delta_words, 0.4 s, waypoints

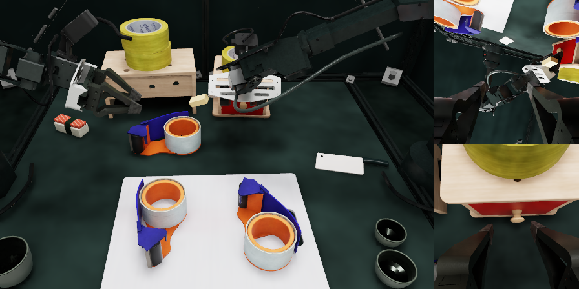R 64 442 702, 0 75 67, 100 1 -1, 46. L -139 329 518, 91 39 10, -20 22 95, 55. Camera 510, 1 63 77, 100 -2 0

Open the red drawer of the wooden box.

R right 8 down 23 away 21 cw 1 close 1 L right 0
